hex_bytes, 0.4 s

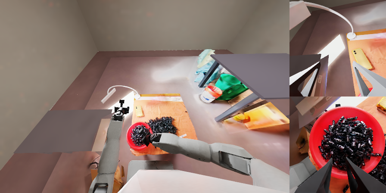R -13 855 183, -45 87 21, 59 11 80, 35. L -228 714 447, -9 58 81, 99 15 0, 89. Base. Camera 938, 0 77 64, 100 0 0

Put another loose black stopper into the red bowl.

5817F566466B85AA76B06800800800800800800020800800800
